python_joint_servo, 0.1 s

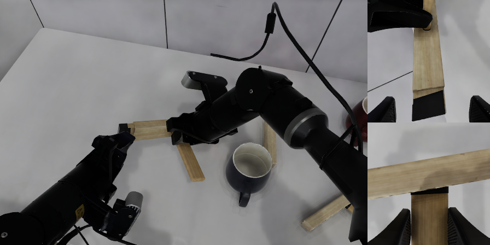R joints 37 113 -94 28 58 -2, 324 46 111, 0 54 -84, 44 -75 -49, 28. L joints -74 63 -33 74 59 -1, 235 132 172, 87 -16 -47, -41 33 -85, 56. Camera 30 -29 625, 54 14 -83, 25 -97 0
right.servo_j([0.639, 1.972, -1.640, 0.489, 1.011, -0.040])
right.gripper.move(0.028)
left.servo_j([-1.292, 1.104, -0.579, 1.296, 1.026, -0.024])
left.gripper.move(0.056)

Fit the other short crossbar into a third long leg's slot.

right.servo_j([0.649, 1.959, -1.620, 0.461, 0.987, -0.050])
right.gripper.move(0.000)
left.servo_j([-1.339, 1.065, -0.631, 1.197, 1.038, 0.059])
left.gripper.move(0.057)
